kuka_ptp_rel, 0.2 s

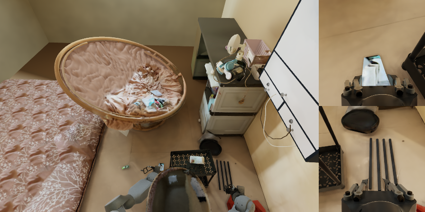R joints -67 90 69 97 -33 -42 -50, 404 -451 162, 61 -4 -79, -7 -100 0, 32. L joints 35 -78 25 -49 -49 19 -20, 564 60 11, 59 -13 -80, -22 -98 0, 60. Camera -51 34 1489, 68 4 -73, 6 -100 0

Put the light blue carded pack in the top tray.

R: GRIP(32.7)
L: PTP_REL {A1 -0.01, A2 -0.06, A3 0.04, A4 -0.03, A5 0.11, A6 -0.23, A7 -0.04}
L: GRIP(19.9)
